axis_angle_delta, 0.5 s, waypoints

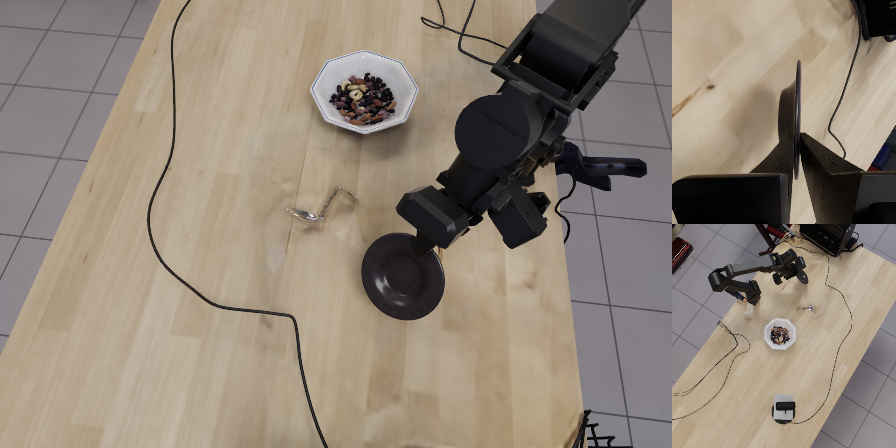R 159 198 120, 38 44 -82, 53 62 58, 3. Camera 247 418 597, 3 -45 -89, -100 -7 0

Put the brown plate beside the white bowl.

position: 2.1 -5.4 4.9; rotation: -0.05 0.08 -1.00 10.6; gripper: 0.1
